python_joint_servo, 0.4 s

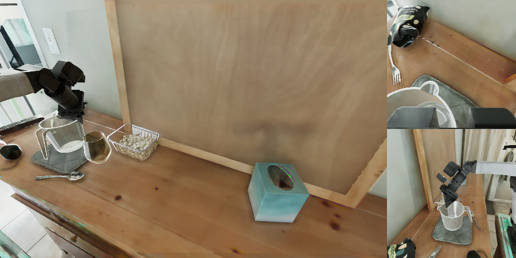R joints 5 104 105 -55 -22 -25, 429 81 125, 50 42 -76, 60 -80 -4, 7. Camera 71 -577 531, 75 35 -56, 45 -89 4
arm.servo_j([0.081, 1.817, 1.831, -0.968, -0.383, -0.432])
arm.gripper.move(0.007)

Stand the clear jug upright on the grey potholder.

arm.servo_j([0.066, 1.817, 1.802, -0.946, -0.494, -0.427])
arm.gripper.move(0.000)
